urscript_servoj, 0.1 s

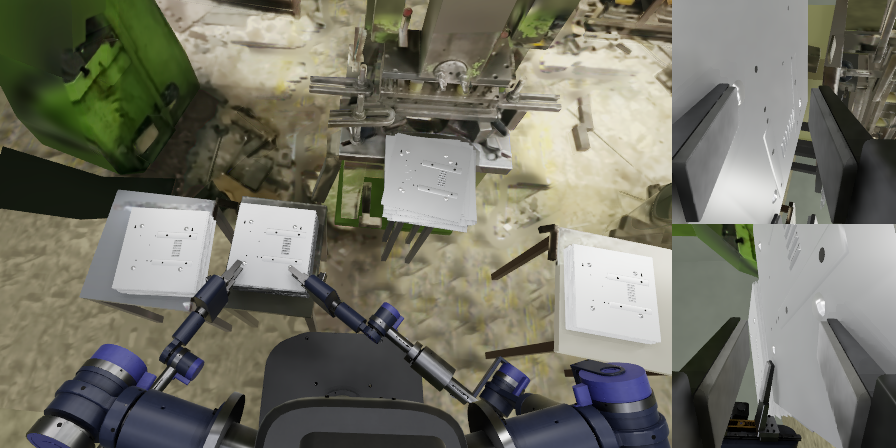R joints 105 -97 -126 -70 4 10 90, 379 168 131, 61 75 -26, -16 -20 -97, 30. L joints 120 85 -80 -100 3 -6 -94, 391 346 131, 86 -44 -27, 24 -12 96, 30. Camera 71 50 1347, 36 0 -93, 3 -100 2
servoj([1.8386, -1.6936, -2.1906, -1.2182, 0.0751, 0.1676, 1.5748]) # right
rq_move(170) # right
servoj([2.0964, 1.4834, -1.3938, -1.7522, 0.0533, -0.0971, -1.6371]) # left
rq_move(169) # left

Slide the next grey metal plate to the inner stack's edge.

servoj([1.8254, -1.6959, -2.1889, -1.2289, 0.0702, 0.1820, 1.5694]) # right
rq_move(169) # right
servoj([2.1098, 1.4920, -1.3928, -1.7584, 0.0580, -0.0913, -1.6297]) # left
rq_move(172) # left
